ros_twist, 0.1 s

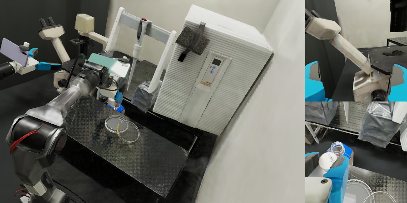R 440 -195 231, 70 11 -71, 16 -99 1, 39. L 542 265 207, 100 0 1, 0 -99 -10, 147. Camera -252 -537 780, 81 19 -55, 39 -88 27

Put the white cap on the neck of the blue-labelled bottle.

right_twist: {linear: {x: 0.021, y: 0.003, z: 0.004}, angular: {x: 0.00, y: 0.00, z: 0.00}}
right_gripper: {position: 0.034}
left_twist: {linear: {x: 0.000, y: 0.000, z: 0.000}, angular: {x: 0.00, y: 0.00, z: 0.00}}
left_gripper: {position: 0.147}
